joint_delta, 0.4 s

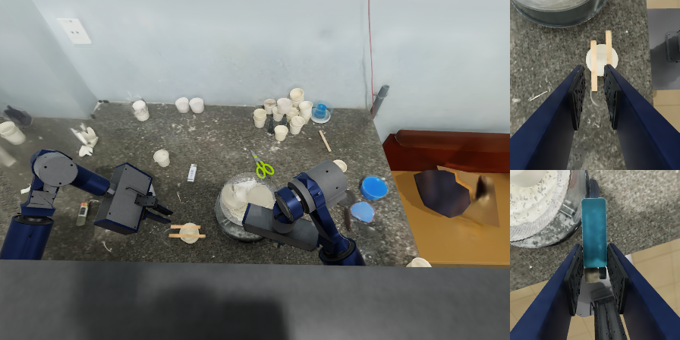R joints -87 112 46 -109 -25 121 49, 314 -66 158, 14 -5 -99, -29 -96 1, 22. L joints -89 -83 105 -122 -37 107 59, 381 249 122, 0 -49 -87, -100 0 1, 18. Torso joints 566. Base. Head 0 57. Camera 120 2 780, 54 -1 -84, 1 -100 2

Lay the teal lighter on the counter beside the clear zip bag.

R563469523469615512283478 L460461533470493544431499 B500500500 E500499
